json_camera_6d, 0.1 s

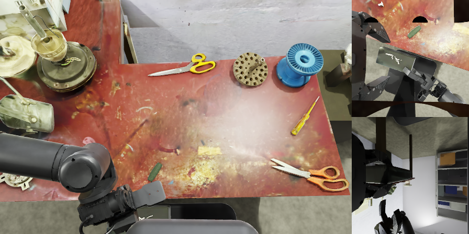R -58 385 829, -96 -25 9, 0 -34 -94, 57. L -119 297 721, 5 43 90, 32 85 -42, 108. Camera 844, 0 -33 -94
{"right": {"position": [-0.058, 0.385, 0.829], "rotation": [-0.263, 0.908, -0.326, 0.003, -0.337, -0.941], "gripper": 0.057}, "left": {"position": [-0.119, 0.297, 0.721], "rotation": [0.945, -0.311, 0.100, 0.323, 0.846, -0.425], "gripper": 0.108}}

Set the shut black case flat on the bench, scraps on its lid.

{"right": {"position": [-0.032, 0.382, 0.813], "rotation": [-0.261, 0.909, -0.324, -0.005, -0.337, -0.941], "gripper": 0.040}, "left": {"position": [-0.098, 0.291, 0.719], "rotation": [0.951, -0.303, 0.063, 0.301, 0.857, -0.419], "gripper": 0.108}}
